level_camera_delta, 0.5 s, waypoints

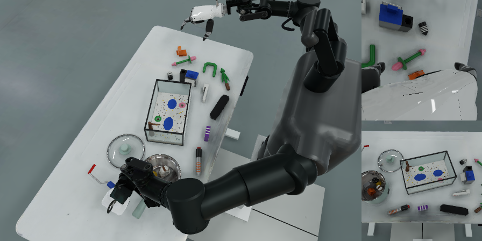R 54 799 934, -43 86 -29, -90 -39 19, 102, tips -27 69 188, -29 194 204, -32 117 142, -51 122 141, -69 129 139. L -241 935 263, -18 77 62, -55 44 -71, 20, tips 12 103 199, 12 156 208, 20 115 147, 38 118 146, 56 125 146. Camera 1002, 0 86 51, 100 0 0

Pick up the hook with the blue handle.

R500500500 L618391625537522474480i500500500
